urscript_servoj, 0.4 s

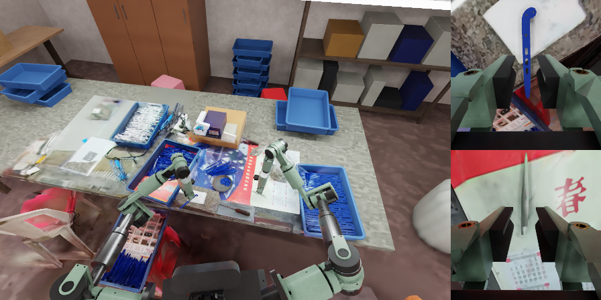R joints 158 -68 -109 -74 50 126 -21, 528 -280 54, 2 3 -100, 85 -52 0, 21. L joints 13 90 -45 -69 -61 114 -18, 515 130 81, 0 0 -100, -79 -61 0, 21. Camera -127 -47 1181, 65 -4 -76, -9 -100 -3
servoj([2.7544, -1.1918, -1.9016, -1.2832, 0.8729, 2.1999, -0.3641]) # right
rq_move(183) # right
servoj([0.2265, 1.5770, -0.7773, -1.2086, -1.0675, 1.9969, -0.3060]) # left
rq_move(185) # left

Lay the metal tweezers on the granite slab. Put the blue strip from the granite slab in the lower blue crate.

servoj([2.7123, -1.2032, -1.8827, -1.2798, 0.8398, 2.1769, -0.3917]) # right
servoj([0.2438, 1.5885, -0.7606, -1.1781, -1.0499, 1.9567, -0.2832]) # left
rq_move(180) # left
